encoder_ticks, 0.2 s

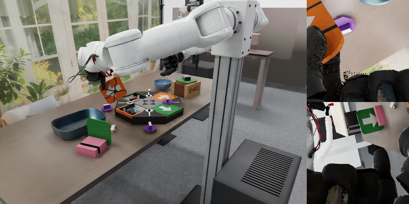R joints -35 -34 11 -100 -115 -5 -61, 355 -25 225, 36 54 -76, 51 -80 -33, 22, tips -6 -139 193, 4 -155 186, 0 -131 118, 8 -123 102, 20 -127 101. L joints 27 -26 -14 -86 25 -21 -14, 510 237 194, -25 -30 -92, 93 -35 -14, 4, tips -17 153 185, -6 151 173, -19 132 96, -3 134 89, 8 132 78. Camera -325 938 550, 56 -73 -38, -79 -61 0
1647,1663,2168,913,741,1991,1349,22,-6,-139,193,4,-155,186,0,-131,118,8,-123,102,20,-127,101,2357,1749,1891,1065,2337,1804,1887,4,-17,153,185,-6,151,173,-19,132,96,-3,134,89,8,132,78

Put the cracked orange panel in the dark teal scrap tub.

1647,1663,2168,913,741,1991,1349,25,-6,-140,192,5,-154,185,0,-131,118,8,-123,102,20,-127,101,2383,1784,1892,1061,2403,1839,1982,0,-17,153,185,-6,151,174,-19,132,96,-3,134,89,8,132,78
